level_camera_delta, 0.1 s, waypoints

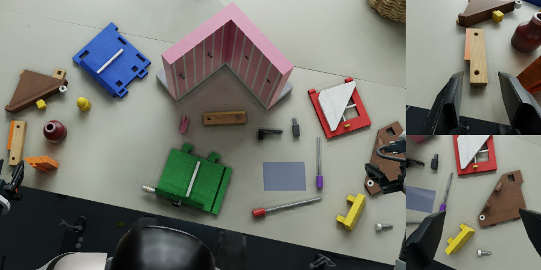R 346 788 154, -11 85 51, 98 1 19, 83. L -407 905 176, 5 49 87, 100 -2 -4, 38. Camera 936, 0 97 25, 100 0 0

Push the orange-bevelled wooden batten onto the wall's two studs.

R500500500501498500500 L499508507500499501499
